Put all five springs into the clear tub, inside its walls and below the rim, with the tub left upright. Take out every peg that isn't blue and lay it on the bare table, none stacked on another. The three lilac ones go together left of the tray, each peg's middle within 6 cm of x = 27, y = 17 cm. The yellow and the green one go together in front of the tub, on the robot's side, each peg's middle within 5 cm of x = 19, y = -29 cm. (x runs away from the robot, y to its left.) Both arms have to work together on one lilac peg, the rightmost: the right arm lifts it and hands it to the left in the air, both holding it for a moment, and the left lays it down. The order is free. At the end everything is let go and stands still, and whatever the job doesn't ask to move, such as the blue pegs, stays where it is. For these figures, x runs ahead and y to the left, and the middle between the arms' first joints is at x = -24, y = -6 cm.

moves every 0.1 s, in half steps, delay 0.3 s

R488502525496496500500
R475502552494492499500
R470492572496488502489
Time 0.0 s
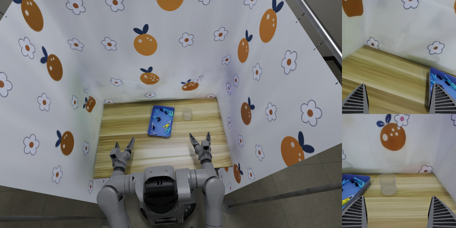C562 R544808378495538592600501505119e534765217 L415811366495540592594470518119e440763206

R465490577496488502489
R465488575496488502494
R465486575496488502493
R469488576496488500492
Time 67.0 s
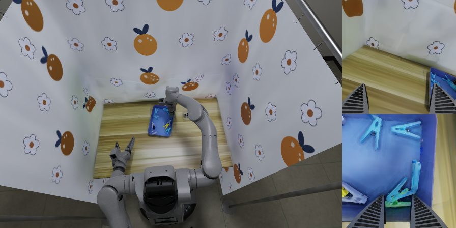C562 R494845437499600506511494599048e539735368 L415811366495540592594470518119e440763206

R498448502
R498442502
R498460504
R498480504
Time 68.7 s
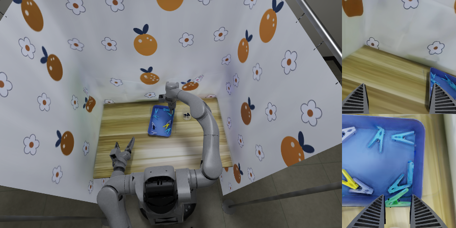C562 R495833436499600506510494599048e542725368 L415811366495540592594470518119e440763206

R553468466500492496500
R555474465501492494500
R558478461501492494500
R557480463501490494500
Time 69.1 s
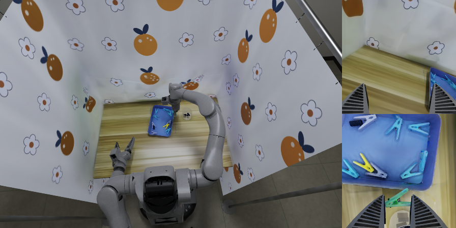C562 R501828429501600505504495600048e551717367 L415811366495540592594470518119e440763206

R559492463501490494500
R560504461501490494500e556492479
R556508461498490496500e552500478
R554520458498490496500
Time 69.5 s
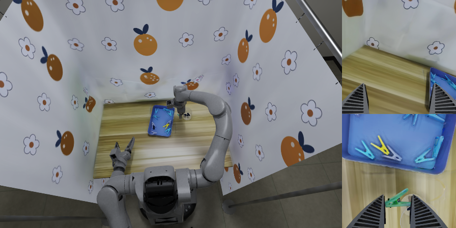C562 R513824419504600504497496600048e563709363 L415811366495540592594470518119e440763206

R554530458499490494500
R547530462498490496500
R545534464498490496500
R543540466500490496500
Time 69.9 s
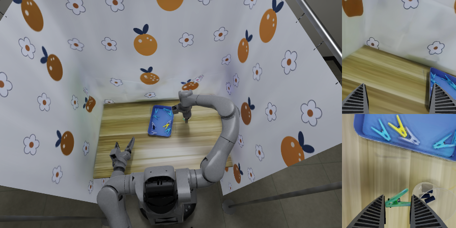C562 R523826411507600503489498599048e572708359 L415811366495540592594470518119e440763206

R539540469500492496500
R526524482
R517524491500496498500
R517530493
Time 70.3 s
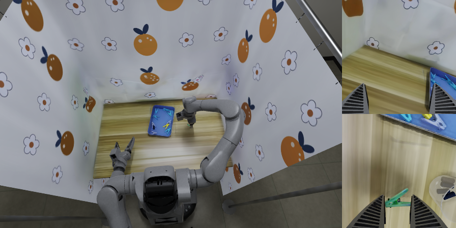C562 R532834403510599502483499599048e578709356 L415811366495540592594470518119e440763206

R515534489e510524497
R513530491498496500500
R511524493
R509518493
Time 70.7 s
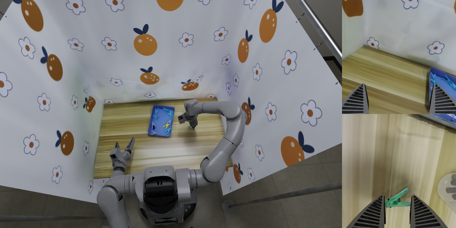C562 R535838401511599503481499598048e580711355 L415811366495540592594470518119e440763206

R508516497
R508516499
R508516501
R506516501
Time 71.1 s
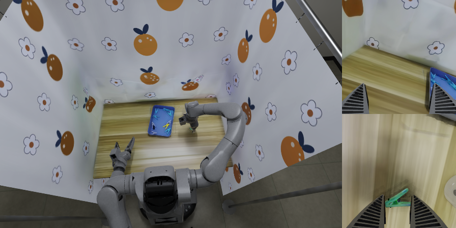C562 R536841400511599502480500598048e581713355 L415811366495540592594470518119e440763206

R506518501
R506514501
R506510501500498498514
R506506503502498498509
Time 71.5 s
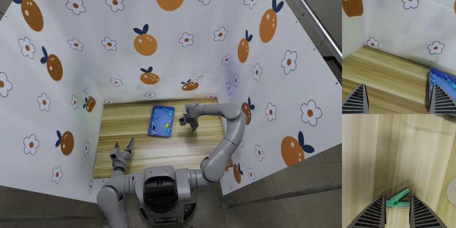C562 R537843399511599502480500598046e581714355 L415811366495540592594470518119e440763206

R506506501502500498505
R506506501
R504504498
R502504500
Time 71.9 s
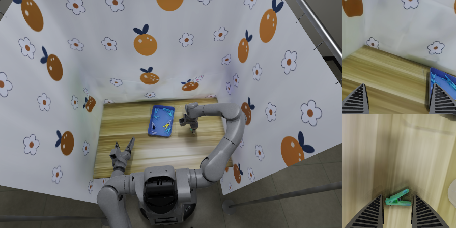C562 R537844400511599502480500598055e581715355 L415811366495540592594470518119e440763206

R502502500
hold
hold
hold
